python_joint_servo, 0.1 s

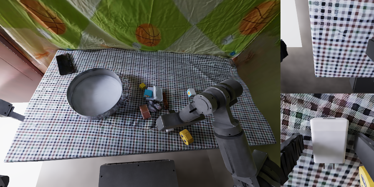R joints 124 -99 -98 -81 -10 118 16, 371 -143 22, 1 0 -100, 14 -99 0, 58. L joints 56 73 -87 -105 -13 141 -21, 412 535 104, -2 1 -100, 1 -100 -1, 96. Camera 265 51 580, 46 -9 -88, -6 -100 7
right.servo_j([2.157, -1.722, -1.713, -1.406, -0.178, 2.057, 0.283])
right.gripper.move(0.058)
left.servo_j([0.983, 1.278, -1.512, -1.838, -0.229, 2.462, -0.367])
left.gripper.move(0.096)

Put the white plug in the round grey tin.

right.servo_j([2.151, -1.719, -1.713, -1.396, -0.176, 2.041, 0.284])
right.gripper.move(0.057)
